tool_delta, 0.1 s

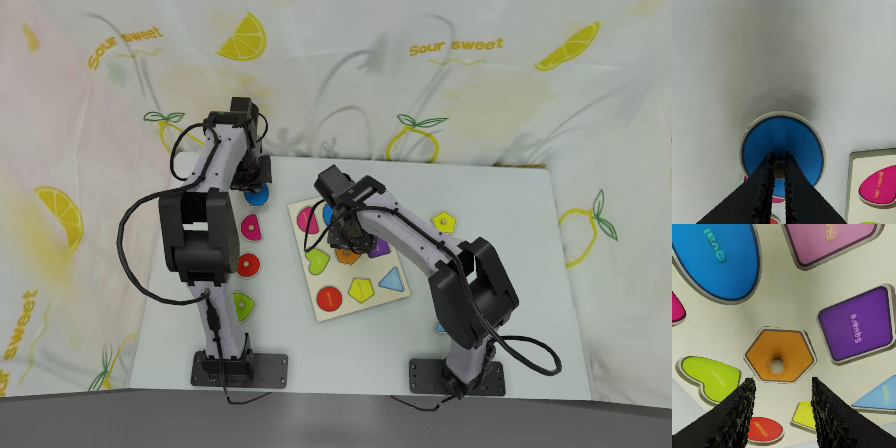R 48 852 276, -2 100 0, 99 2 -15, 41. L -180 855 418, 0 100 -1, 99 0 11, 10. Camera 910, 2 93 36, 100 -2 0

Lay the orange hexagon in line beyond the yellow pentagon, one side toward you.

R499497504498502501501 L502497506499501502490
